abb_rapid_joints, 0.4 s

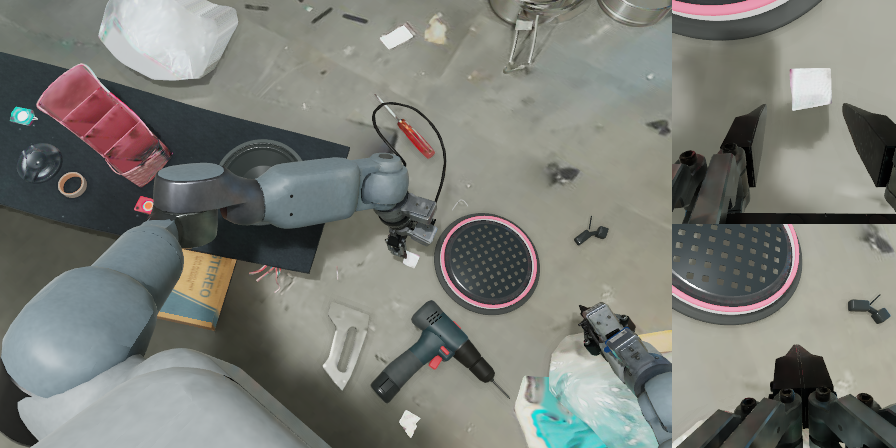R joints 3 36 -78 72 35 1 -17, 575 -267 17, 47 41 -78, 88 -29 38, 0. L joints 24 -65 34 -58 2 29 50, 501 87 -100, 7 -31 -95, -98 -22 0, 50. Camera 126 5 1039, 26 21 -94, 62 -78 0
T_ROB_R: MoveAbsJ [3.2,36.4,-77.7,72.4,34.8,1.5,-17.0], vmax, fine, tool0;
T_ROB_R: g_MoveTo 0.0;
T_ROB_L: MoveAbsJ [23.6,-65.2,33.5,-57.8,2.0,28.8,49.6], vmax, fine, tool0;
T_ROB_L: g_MoveTo 50.0;

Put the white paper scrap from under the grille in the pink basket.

T_ROB_R: MoveAbsJ [1.4,18.7,-74.0,94.1,48.2,-3.3,-6.6], vmax, fine, tool0;
T_ROB_L: MoveAbsJ [24.4,-64.3,33.5,-59.5,2.0,29.2,49.3], vmax, fine, tool0;
T_ROB_L: g_MoveTo 50.3;
